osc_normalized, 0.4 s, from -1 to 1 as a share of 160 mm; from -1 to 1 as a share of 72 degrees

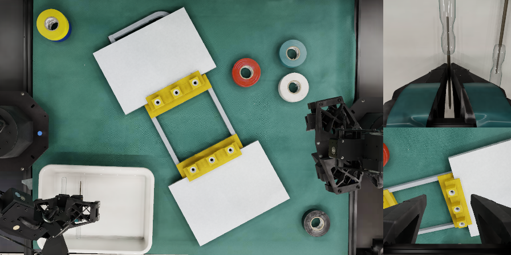R -2 -218 278, 0 0 -100, -98 -22 0, 39. L -181 296 28, -4 -4 -100, 2 100 -4, 3. Camera 33 20 884, -2 -2 -100, 2 -100 2

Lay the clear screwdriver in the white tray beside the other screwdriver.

[0.000, 0.000, 0.000, 0.000, 0.000, 0.000, -0.14, -0.002, -0.001, 0.004, 0.001, 0.000, 0.000, 1.00]
